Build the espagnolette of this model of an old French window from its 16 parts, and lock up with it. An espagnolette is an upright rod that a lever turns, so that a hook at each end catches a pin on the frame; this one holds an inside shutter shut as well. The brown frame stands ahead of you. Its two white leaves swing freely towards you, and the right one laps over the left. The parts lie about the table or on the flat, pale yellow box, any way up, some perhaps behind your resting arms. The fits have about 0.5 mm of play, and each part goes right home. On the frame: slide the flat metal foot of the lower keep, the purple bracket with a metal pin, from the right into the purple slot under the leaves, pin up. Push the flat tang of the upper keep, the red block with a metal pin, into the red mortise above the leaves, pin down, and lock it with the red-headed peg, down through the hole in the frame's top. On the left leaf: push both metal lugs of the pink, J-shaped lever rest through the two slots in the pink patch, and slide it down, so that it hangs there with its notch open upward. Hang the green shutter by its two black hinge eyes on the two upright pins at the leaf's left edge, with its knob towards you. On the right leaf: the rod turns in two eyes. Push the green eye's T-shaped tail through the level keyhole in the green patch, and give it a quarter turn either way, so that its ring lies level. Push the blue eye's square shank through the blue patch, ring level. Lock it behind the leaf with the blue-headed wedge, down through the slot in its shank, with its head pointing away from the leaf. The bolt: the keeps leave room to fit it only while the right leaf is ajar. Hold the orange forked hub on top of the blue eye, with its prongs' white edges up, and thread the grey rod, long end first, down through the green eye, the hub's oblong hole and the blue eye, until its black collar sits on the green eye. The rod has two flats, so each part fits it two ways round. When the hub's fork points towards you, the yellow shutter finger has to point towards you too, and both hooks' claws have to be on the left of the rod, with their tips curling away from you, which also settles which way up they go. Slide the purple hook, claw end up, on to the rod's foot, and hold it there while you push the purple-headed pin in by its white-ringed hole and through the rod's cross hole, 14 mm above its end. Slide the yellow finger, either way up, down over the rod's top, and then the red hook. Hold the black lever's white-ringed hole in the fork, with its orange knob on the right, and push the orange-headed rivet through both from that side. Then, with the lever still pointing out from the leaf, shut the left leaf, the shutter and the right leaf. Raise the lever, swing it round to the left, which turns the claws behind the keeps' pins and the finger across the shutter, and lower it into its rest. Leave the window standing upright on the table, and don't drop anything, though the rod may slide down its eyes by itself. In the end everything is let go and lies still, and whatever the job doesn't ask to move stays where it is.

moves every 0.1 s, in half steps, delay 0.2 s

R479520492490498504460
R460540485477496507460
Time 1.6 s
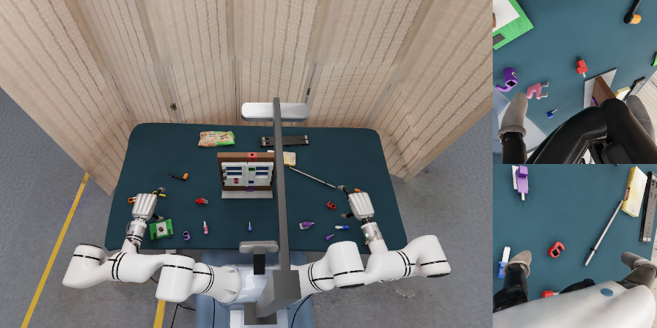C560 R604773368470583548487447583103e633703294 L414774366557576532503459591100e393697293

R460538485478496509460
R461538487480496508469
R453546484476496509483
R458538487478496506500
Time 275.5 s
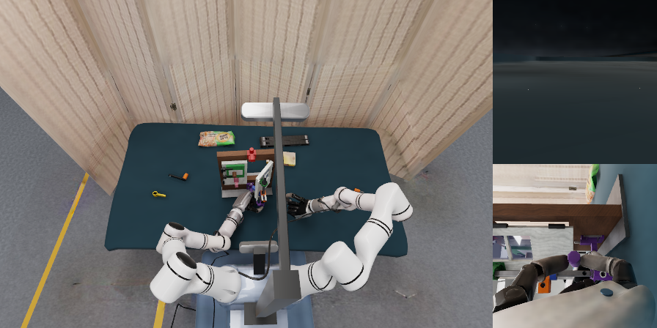C560 R549793384416500555501600501013e615695332 L522808380598520498502500600022e438743323

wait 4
L497500500499498499490
L496500501497496497490
hold
L499498501499498496490
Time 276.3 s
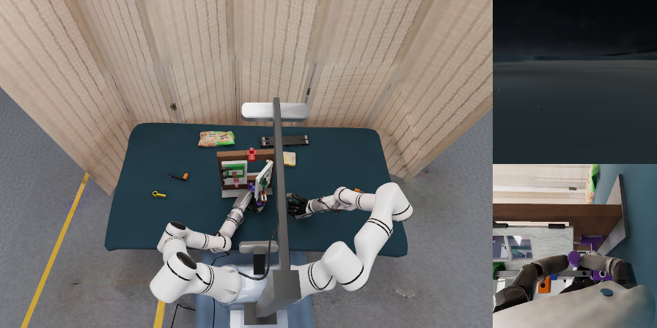C560 R549793384416500555501600501013e615695332 L522808380598519499500501600022e439743324

hold
L499498499502500496490
L499498499500504494490
L499498499500508497490e501488513
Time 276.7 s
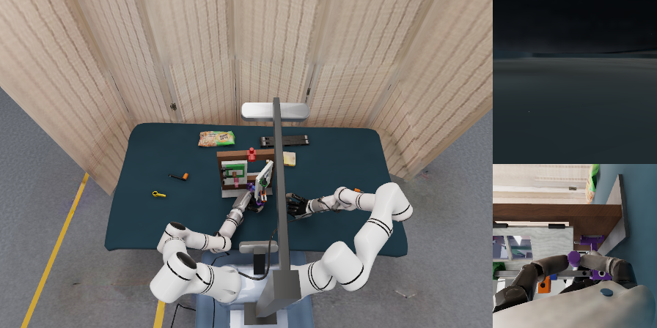C560 R549793384416500555501600501013e615695332 L522807380599516500500501600022e438743324

L499498501501502499490e505492512
L501498501503496497490
L501498499502492496490
L501498499500492497490
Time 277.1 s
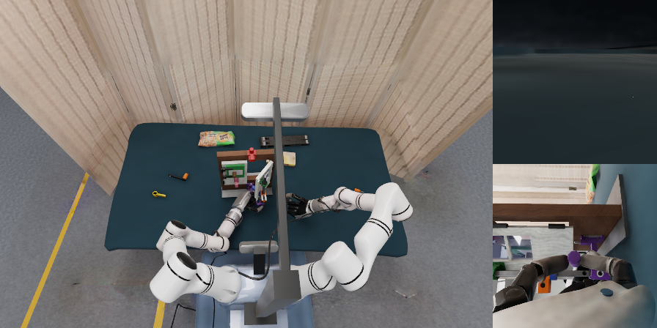C560 R549793384416500555501600501013e615695332 L522807380599513499501500600022e439742324

L500496500499498496490
L500494500499504496490
L497496500500508500490
L499494501501508501490
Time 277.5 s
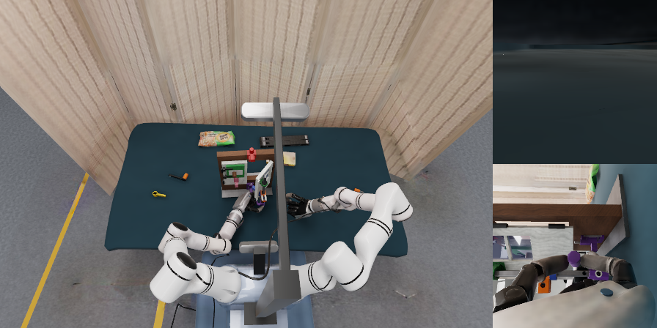C560 R549793384416500555501600501013e615695332 L522806380599510501499501600022e439743324

L500492500501502501490
L501492499500496500490
L500488500499494499490e505496506
L499488501499492499490e505496506
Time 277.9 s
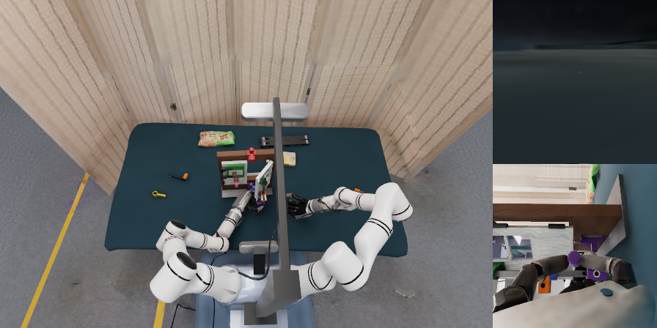C560 R549793384416500555501600501013e615695332 L522805380599511499501500600022e438742325

L499490501501500501490
L500490500500504500490
L500488500500508500490
L501488499500508500490
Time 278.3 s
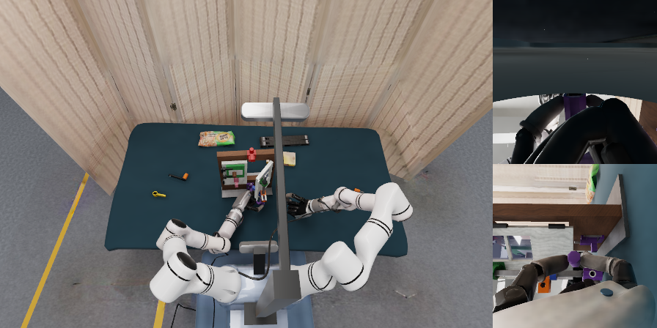C560 R549793384416500555501600501013e615695332 L522803380599511501499501600022e438741326

L500490500501502501490
L500490500501496499490
L501490501
L499492501
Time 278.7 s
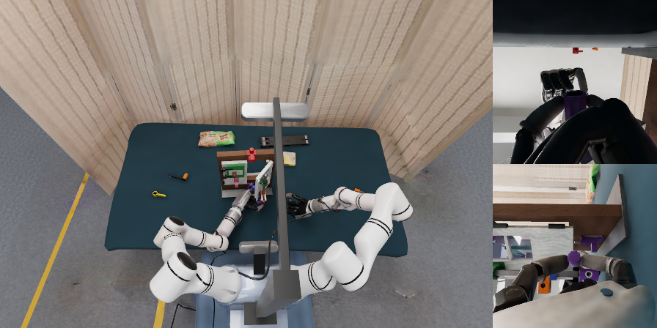C560 R549793384416500555501600501013e615695332 L522801380599511498501500600022e437739327

L499492501e501492510
L497492503e501490510
L500496503
hold
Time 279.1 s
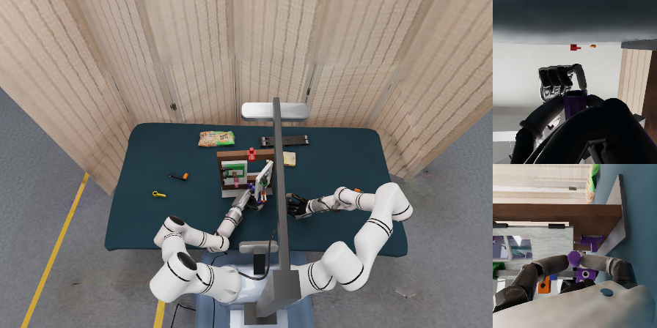C560 R549793384416500555501600501013e615695332 L522800380599510500500501600022e437739328

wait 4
L500498500503500500490
L500498500506498503490
L500500500504496504490
L499500499501500499490
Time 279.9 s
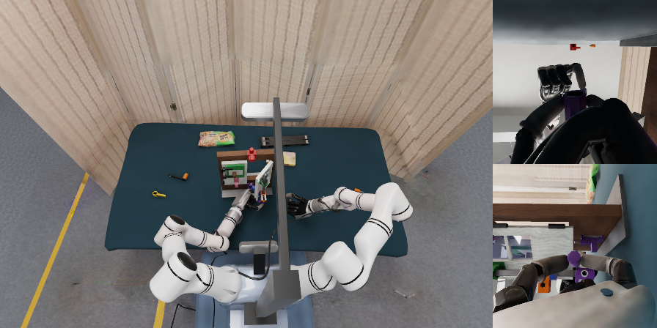C560 R549793384416500555501600501013e615695332 L522800380599512500500498600022e438739328

L500500500502506493490
L499502499501504499490
L499504499500498503490
L499500499
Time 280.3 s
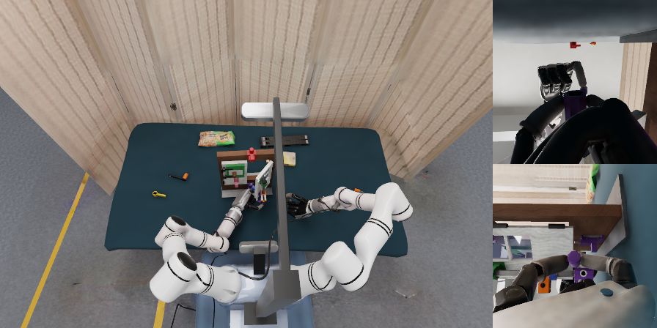C560 R549793384416500555501600501013e615695332 L522799380600510499501497600022e438739328

hold
hold
hold
hold
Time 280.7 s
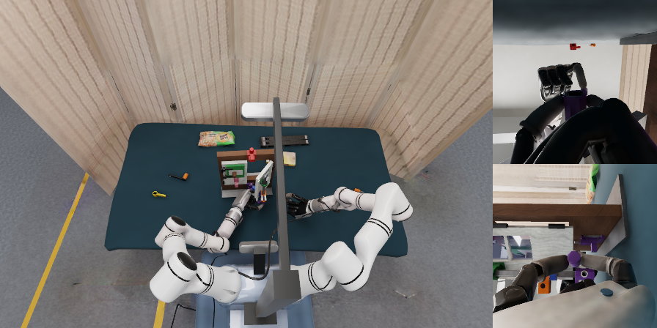C560 R549793384416500555501600501013e615696332 L522800380599510500500497600022e438739328

R479508495500502503490
R462514491500504503490
R455516487
R476508495500502503490
R482506495
R480506496
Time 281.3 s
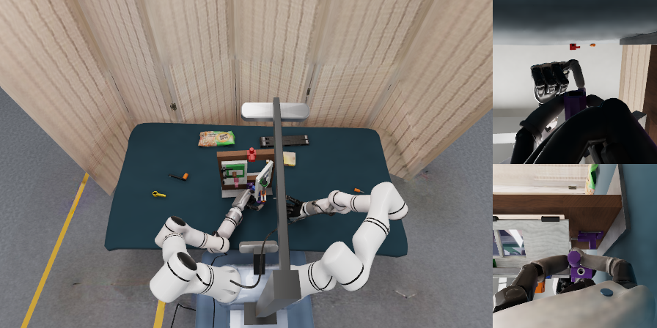C560 R542795382417499556499600501013e613698334 L522800380599510500500497600022e438739327

R478506493
R482504495499502501490
R486504497
R486504497
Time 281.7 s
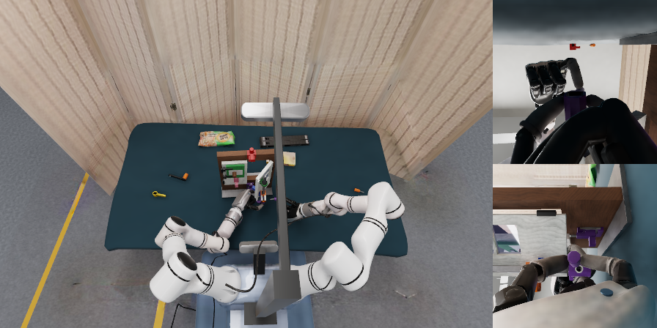C560 R538796381418498557498600501013e611699335 L522800380599510500500497600022e438739327

R486504497
R486504497500502500490
R489504497
R494502497
